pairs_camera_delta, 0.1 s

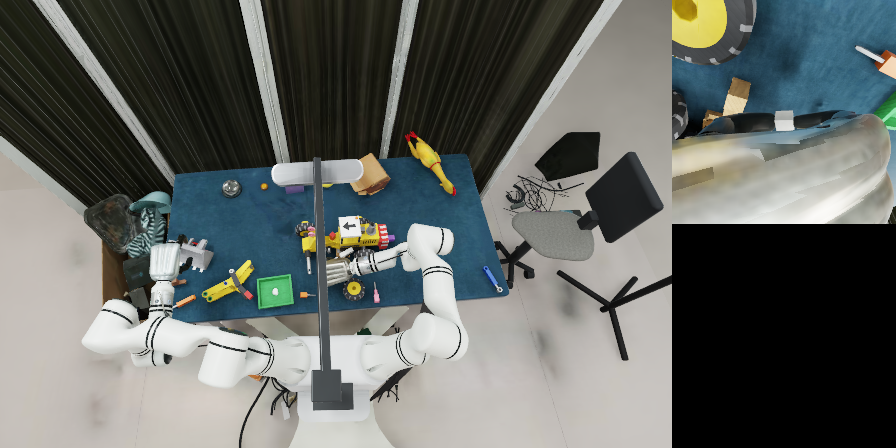R -24 164 1374, -16 15 98, -91 35 -21, 15, tips -5 93 117, -20 109 146, -18 82 83, -33 77 73, -53 77 67. L -453 82 1211, 30 -20 93, -18 -97 -15, 43, tips -4 87 142, 13 125 161, 19 77 104, 39 77 99, 54 76 80. Camera 1356, 0 -45 -89

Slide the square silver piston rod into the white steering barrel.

R: position x=+4 y=-3 z=+0 rotation rx=+0.2 ry=+0.0 rz=+0.0 grip=-15 thumb thumb_x=+0 thumb_y=+0 thumb_z=+0 | L: position x=+0 y=+0 z=+0 rotation rx=+0.0 ry=+0.0 rz=+0.1 grip=+8 thumb thumb_x=+0 thumb_y=+0 thumb_z=+0 index index_x=+0 index_y=-1 index_z=+0 ring ring_x=+0 ring_y=+0 ring_z=+0
